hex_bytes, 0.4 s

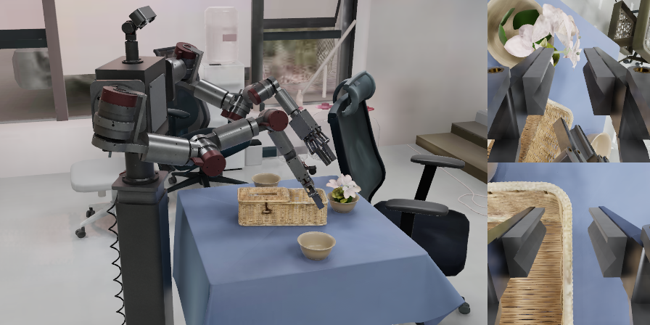R 261 764 1694, 52 85 0, 1 0 -100, 33. L 312 660 1839, 58 71 -40, 39 -67 -63, 23. Camera 857, 0 34 94, 100 0 0

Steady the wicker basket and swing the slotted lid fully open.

8008017FF7F97F3820A377FF7FE8048007FE80FABB
